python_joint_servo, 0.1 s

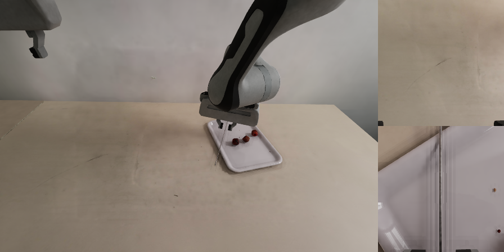R joints 11 35 4 -128 -8 162 87, 506 -153 48, -1 0 -100, -34 -94 1, 21. L joints -1 -39 1 -157 -1 120 44, 337 300 359, 3 -2 -100, 3 -100 2, 78. Camera 12 0 463, 77 -3 -64, -2 -100 2
right.servo_j([0.185, 0.604, 0.074, -2.236, -0.135, 2.826, 1.512])
right.gripper.move(0.021)
left.servo_j([-0.009, -0.687, 0.015, -2.747, -0.011, 2.094, 0.768])
left.gripper.move(0.078)

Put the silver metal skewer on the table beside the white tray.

right.servo_j([0.197, 0.660, 0.063, -2.209, -0.141, 2.859, 1.518])
right.gripper.move(0.022)
